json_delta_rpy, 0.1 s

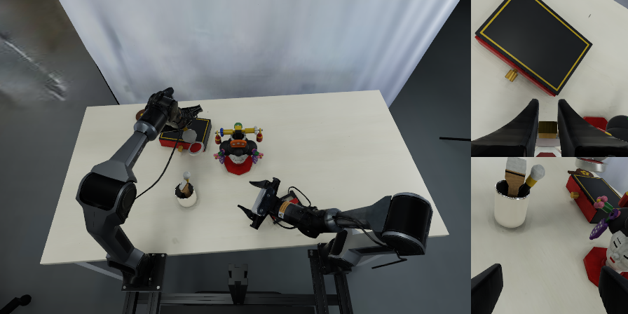R 180 -44 144, 56 71 -43, 83 -50 26, 77. L 421 162 222, 47 -1 -88, 38 -90 21, 13. Camera -161 4 934, 53 -2 -85, -5 -100 -1

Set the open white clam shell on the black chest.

{"left": {"position": {"x": 12.1, "y": 6.9, "z": -4.0}, "rotation": {"roll": 1.4, "pitch": 0.1, "yaw": -1.6}, "grip": 0.01}}
